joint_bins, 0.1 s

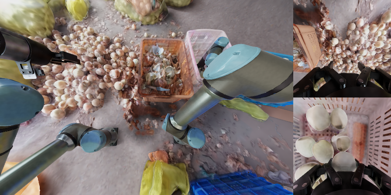R joints 57 -65 98 -124 -91 -32, 584 -522 81, -1 0 -100, -1 100 0, 76. L joints 73 -126 111 -104 -83 -16, 380 364 436, 48 -2 -88, -2 100 -3, 88. Camera 74 4 768, 33 -3 -94, -3 -100 2

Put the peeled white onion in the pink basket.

128 128 128 128 128 128 180 128 128 128 128 128 128 255
